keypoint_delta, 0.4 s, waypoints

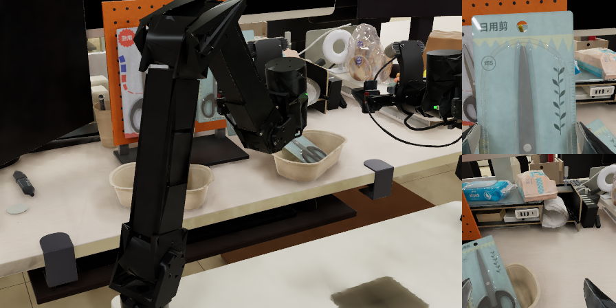R 278 347 1100, -48 13 87, 88 10 47, 88. L 22 311 1036, -40 -4 92, 92 0 40, 79. Camera 517, 0 40 92, 100 0 0

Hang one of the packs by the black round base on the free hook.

R500500500496500498504501502 L491503516490499496509500504
